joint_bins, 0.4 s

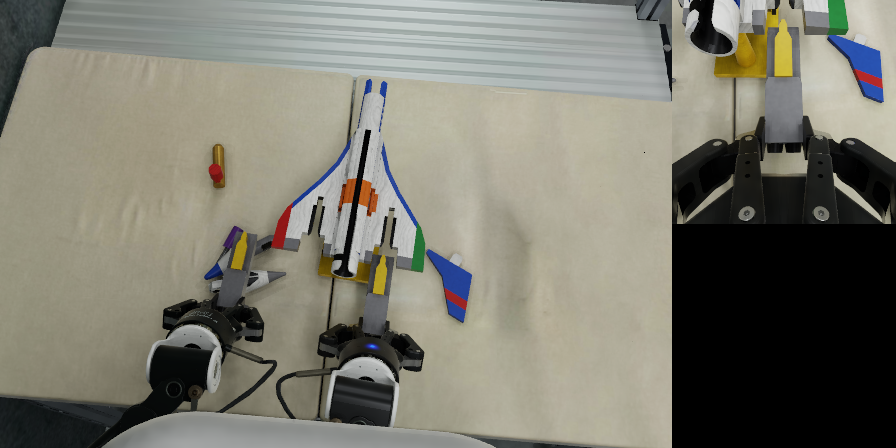R joints 2 5 43 -111 111 45 81, 320 -63 84, 60 -6 -80, -9 -100 0, 34. L joints 1 16 -33 -118 -85 38 -71, 342 148 73, 59 -4 -81, 7 100 0, 34. Camera 98 -28 962, 39 3 -92, 8 -100 0

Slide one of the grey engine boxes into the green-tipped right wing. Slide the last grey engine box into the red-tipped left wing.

126 128 129 127 131 128 133 0 127 123 125 129 123 129 126 0
